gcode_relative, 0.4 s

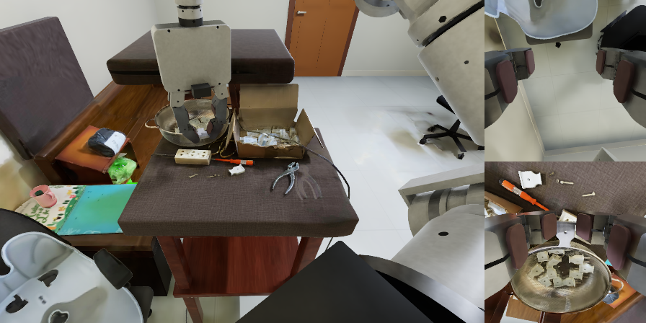R 558 -252 108, 8 -1 -100, 23 97 1, 26. L 443 441 -27, -6 -1 -100, -65 -76 5, 102. Base. Head -35 40. Camera 48 -35 475, 63 -43 -64, -57 -82 0

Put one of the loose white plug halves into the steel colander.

T1 G91 G1 X96.3 Y-18.5 Z2.3 A-2.4 B-9.4 C0.4 S25.6
